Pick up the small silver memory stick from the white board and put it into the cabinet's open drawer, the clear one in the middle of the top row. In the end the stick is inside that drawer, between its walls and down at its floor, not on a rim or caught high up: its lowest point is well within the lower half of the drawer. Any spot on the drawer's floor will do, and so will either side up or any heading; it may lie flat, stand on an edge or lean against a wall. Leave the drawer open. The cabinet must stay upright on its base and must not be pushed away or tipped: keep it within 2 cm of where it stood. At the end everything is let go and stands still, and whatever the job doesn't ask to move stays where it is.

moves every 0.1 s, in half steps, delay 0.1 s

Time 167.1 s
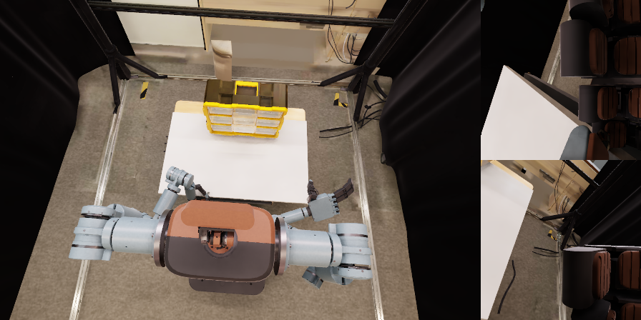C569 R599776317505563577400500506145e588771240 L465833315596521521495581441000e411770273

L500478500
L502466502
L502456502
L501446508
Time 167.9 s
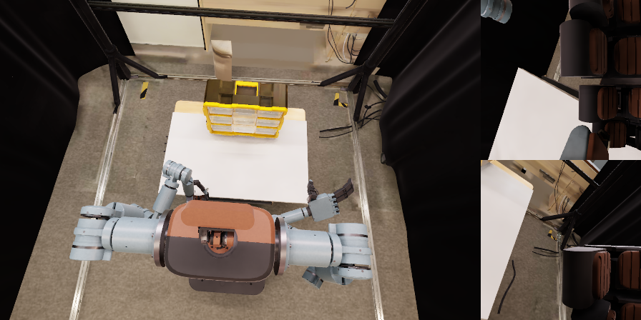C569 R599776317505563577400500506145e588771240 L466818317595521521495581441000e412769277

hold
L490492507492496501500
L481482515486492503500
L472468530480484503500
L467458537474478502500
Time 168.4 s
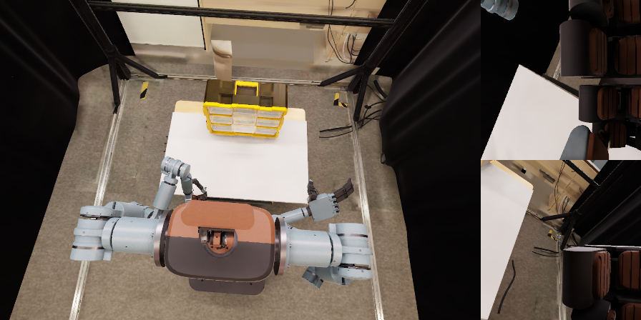C569 R599776317505563577400500506145e588771240 L463816319594524524497576435000e413767281

L469454540474476502500
L473452540474476502500
L479452540478474502500
L475450540478474502500
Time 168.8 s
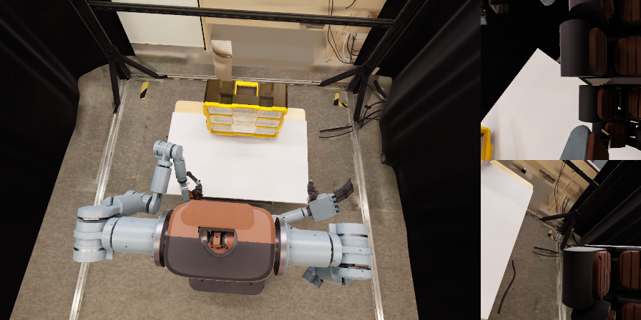C569 R599776317505563577400500506145e588771240 L457806327588531536511561421000e411762296

L477450540478476502500
L485450539478474502500
L491448539480472501500
L495448538482472501500
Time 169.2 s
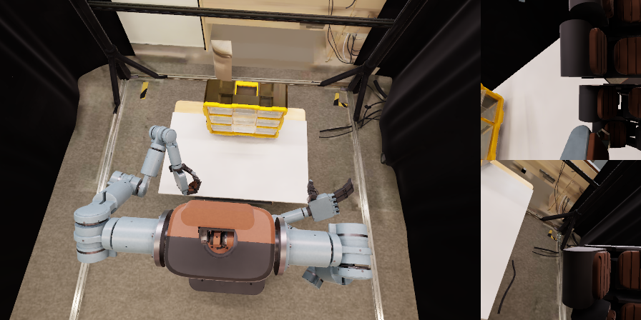C569 R599776317505563577400500506145e588771240 L454795335578539548528547416000e401753311

L501448538482470501500
L505448540484468501500
L511448539486468501500
L515450537486468501500
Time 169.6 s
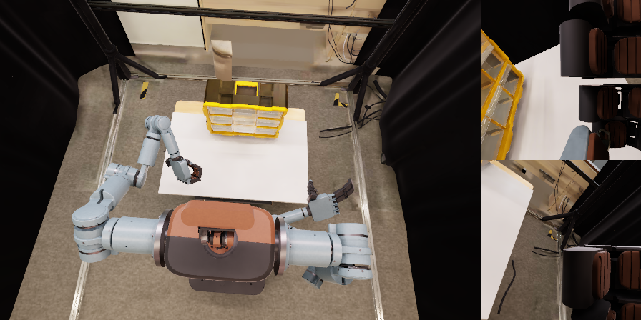C569 R599776317505563577400500506145e588771240 L453784343564548560547537420000e401746318

L519452537486468499500e504468522
L519452537488468499500e499470520
L519454537490466501500
L527454538492466501500
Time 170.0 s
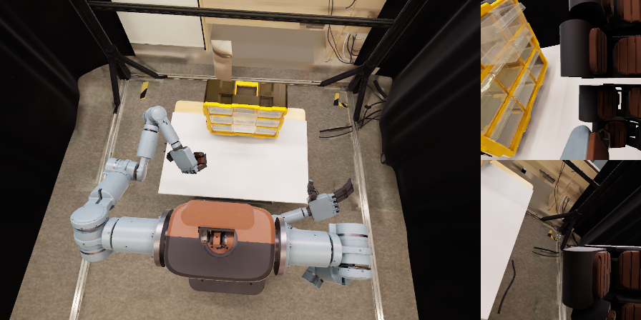C569 R599776317505563577400500506145e588771240 L457774351547556569566530431000e403740322

L531456538494466500500
L529458536494466500500e507478512
L533458538494466498500e505478510
L533462538496466500500
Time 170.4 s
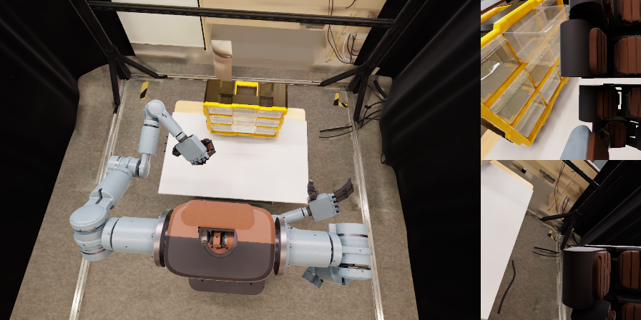C569 R599776317505563577400500506145e588771240 L463765359527560575582527450000e407735324

L537462537496466500500
L539464539498466500500
L530472530500474500500
L521482518500484500500
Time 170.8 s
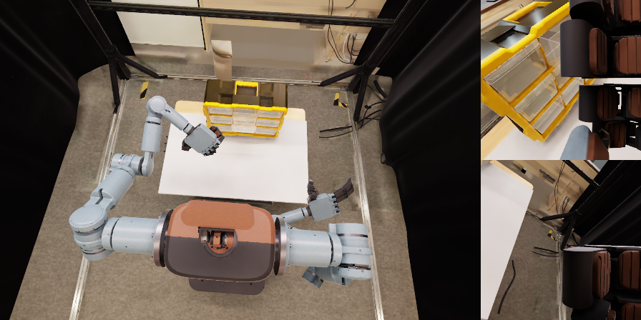C569 R599776317505563577400500506145e588771240 L470758367506562578592526471000e412732325

L517486517498486500500
L517486517500484500500
L515488513500486500500
L517490513500488500500
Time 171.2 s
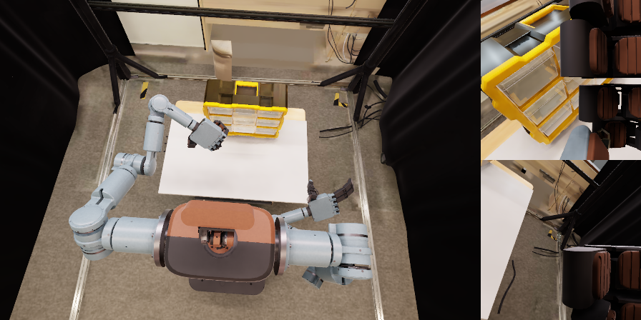C569 R599776317505563577400500506145e588771240 L474755370497563578595527483000e414730325

L517488517500486500500
L519486517500484500500
L519488517500486500500
L517490515502488500500
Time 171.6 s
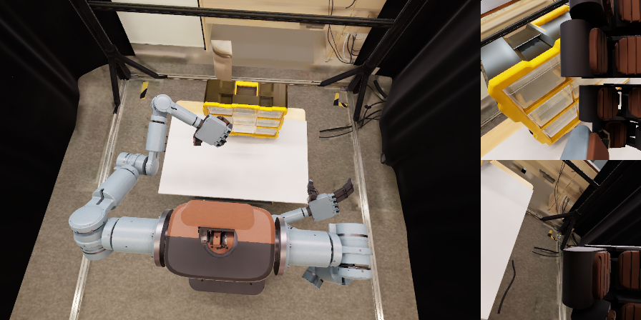C569 R599776317505563577400500506145e588771240 L478752374488563577596527493000e417729325

L517490515502486500500
L519490517500486500500
L519490517500486500500
L519488517502486500500
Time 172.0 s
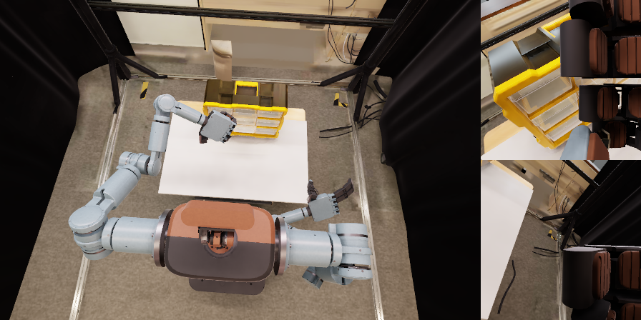C569 R599776317505563577400500506145e588771240 L482750377480562575596527504000e420728324

L517490513502488502500
L517492513500486502500
L519490517500486500500
L521490516502486500500
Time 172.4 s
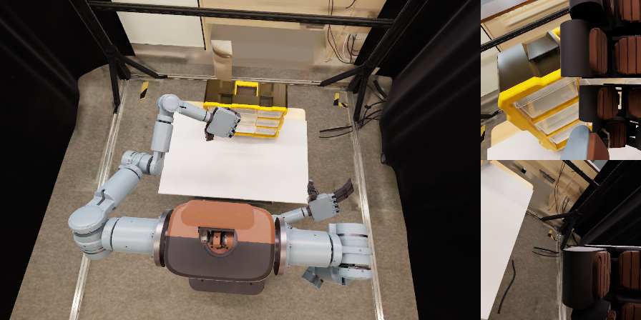C569 R599776317505563577400500506145e588771240 L485748381471562573595527514000e423726324

L521490516502484500500
L517492515502488500500
L517494515502488500500
L519494517502486502500e525488490
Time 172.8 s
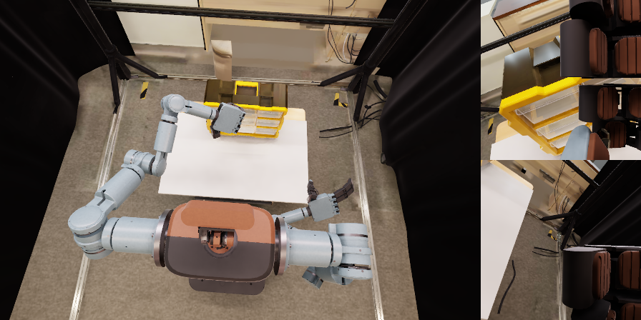C569 R599776317505563577400500506145e588771240 L489746385463561570593527525000e426723323

L521492516502486502500e525484490
L523490514500484500500
L519492515502486500500
L517494513502490500500
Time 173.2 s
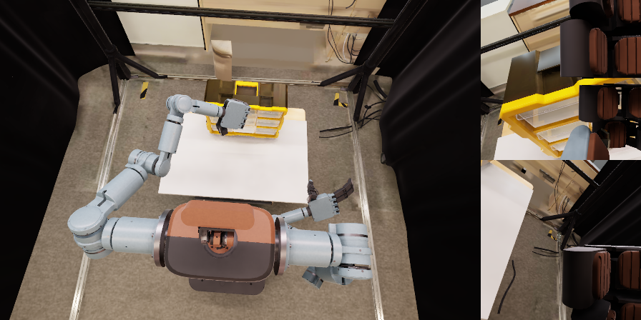C569 R599776317505563577400500506145e588771240 L493745388455560566589528536000e430720321

L515496513502490500500
L515496511502490500500
L515496511502490500500
L513496509502492502500
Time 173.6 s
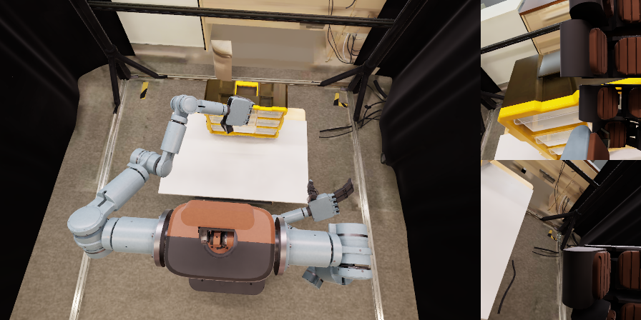C569 R599776317505563577400500506145e588771240 L497744391450559563586527543000e432718321

L511496507500492502500
L509496507500494500500
L509498507502494500500
L506498506
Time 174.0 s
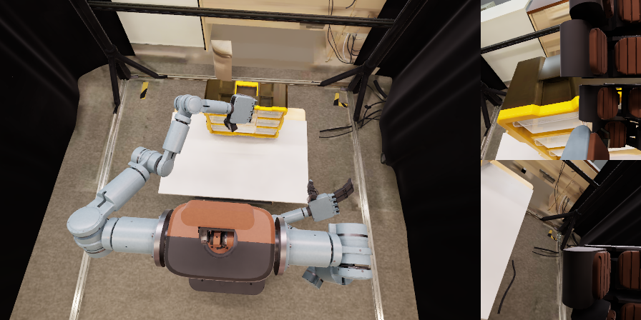C569 R599776317505563577400500506145e588771240 L499744393446558561583527548000e434715320

L506498504500498500500
L506498506500496500500
L506500506
L506498504502496500500
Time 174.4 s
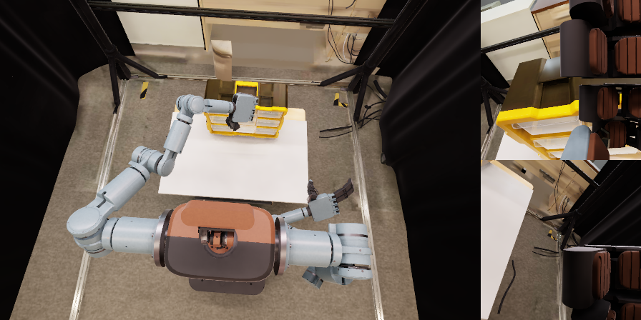C569 R599776317505563577400500506145e588771240 L500743394444558559582527551000e435713320

L504498504
L504498504500496500500
L504500504
L504498504
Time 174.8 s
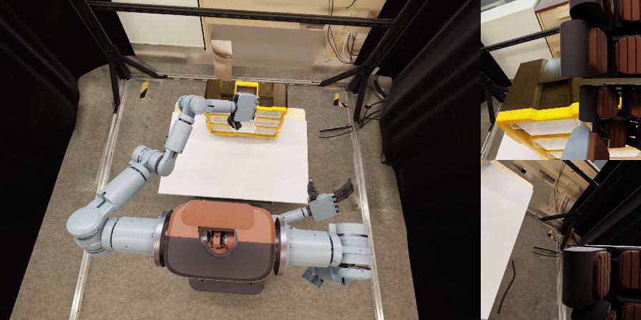C569 R599776317505563577400500506145e588771240 L501743395442558558580527553000e436712320

L504498502500498500500
L504500504502496500500
L502500504
L502500502500498500500
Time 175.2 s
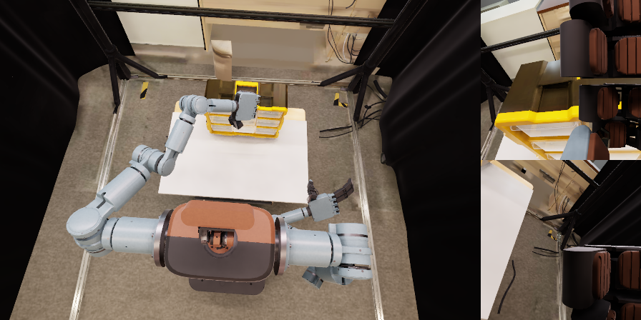C569 R599776317505563577400500506145e588771240 L502742396441557557579526555000e436710320

L502500502
L504498504500498500500
L504498504500496500500
L504498502
